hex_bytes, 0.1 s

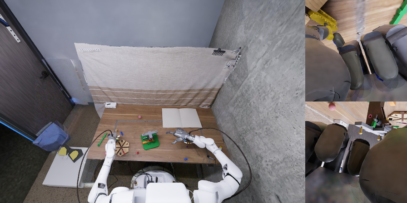R 186 1120 538, -72 69 -7, 47 41 -78, 93, tips -25 -114 238, -28 -220 238, 4 -138 136, 28 -137 128, 36 -151 114. L -367 1273 598, -1 100 1, -57 -2 82, 8, tips -49 159 216, -48 174 218, -24 140 124, -1 144 121, 16 150 113. Camera 1317, 1 74 67, 100 -1 0

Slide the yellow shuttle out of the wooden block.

80080080080080080000B8008008008008008008008008008008008008008008007FF82D802800800800FFF800800800800800800800800800800800800800800800
